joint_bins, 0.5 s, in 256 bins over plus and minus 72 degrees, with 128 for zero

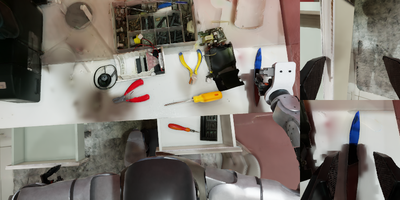R joints 66 -95 -68 -15 107 36 -14, 272 -332 69, 69 -12 -71, -7 -99 10, 41. L joints 11 91 -93 45 11 -52 53, -29 390 -106, 35 -16 -92, -94 -6 -34, 70. Camera 151 -6 703, 11 5 -99, -6 -100 -5

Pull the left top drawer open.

128 128 128 128 128 128 128 125 124 133 132 123 124 127 128 218
